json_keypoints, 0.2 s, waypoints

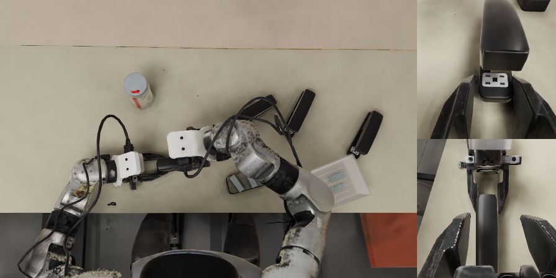R 241 43 90, -16 69 -71, 98 20 -3, 46. L 225 79 10, 18 -89 -42, -98 -20 1, 29. Camera 153 -2 855, 16 -3 -99, 3 -100 3
{"right": {"points": [260.0, -39.6, 174.7, 208.8, 36.8, 91.0, 273.0, 49.7, 89.1]}, "left": {"points": [203.4, 185.8, 60.4, 200.7, 74.3, 9.8, 248.6, 84.1, 9.2]}}

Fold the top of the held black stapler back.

{"right": {"points": [260.3, -37.5, 178.4, 210.1, 38.6, 93.9, 273.5, 52.0, 93.1]}, "left": {"points": [204.9, 188.7, 62.4, 218.4, 80.7, 10.7, 237.9, 85.2, 10.5]}}
